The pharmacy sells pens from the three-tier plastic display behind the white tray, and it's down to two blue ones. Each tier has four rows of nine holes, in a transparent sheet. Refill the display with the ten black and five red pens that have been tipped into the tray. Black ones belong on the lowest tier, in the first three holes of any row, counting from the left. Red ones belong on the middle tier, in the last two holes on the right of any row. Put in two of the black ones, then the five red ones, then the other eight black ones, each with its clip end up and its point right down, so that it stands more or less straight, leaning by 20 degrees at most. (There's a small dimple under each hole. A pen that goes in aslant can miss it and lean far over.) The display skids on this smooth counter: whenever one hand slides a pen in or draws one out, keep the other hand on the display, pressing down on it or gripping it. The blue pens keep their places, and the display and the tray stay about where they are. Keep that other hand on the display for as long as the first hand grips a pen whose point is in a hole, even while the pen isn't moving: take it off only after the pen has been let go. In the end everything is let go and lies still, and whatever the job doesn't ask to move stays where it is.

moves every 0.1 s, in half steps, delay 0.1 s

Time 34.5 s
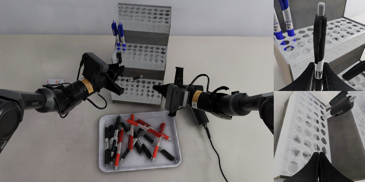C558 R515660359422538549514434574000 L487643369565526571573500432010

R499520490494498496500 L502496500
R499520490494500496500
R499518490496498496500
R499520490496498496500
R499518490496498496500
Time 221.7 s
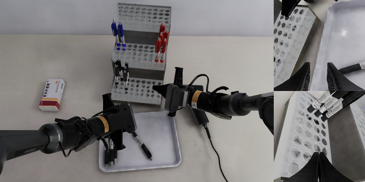C558 R515660359421538548514435574000 L493658330548572551522546414023

R504520492494500496500 L509504473504532540500
R504520492494500496500 L513510483502532538500
R504520492494500496500 L517514487500532538500
R504520492494500496500 L519518489498532540500
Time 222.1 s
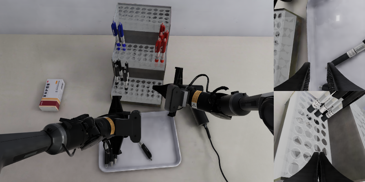C558 R515660359421538548514435574000 L495659326539581543493549413023

R504520492494500496500 L517524487496532540500
R504520492494500496500 L513524485496530540500
R504520492494500496500 L511522485496532540500
R504520492494500496500 L509518485496532540500
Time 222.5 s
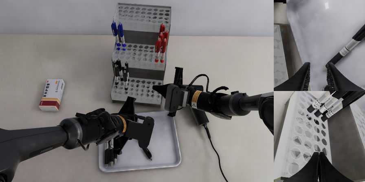C558 R515660359421538548514435574000 L498661324529588536471544415023

R504520492494500496500 L509516483496534540500
R502520492494500496500 L507514482494534540500
R504520492494500496500 L505514482494534540500
R504520492494500496500 L505510480494534540500
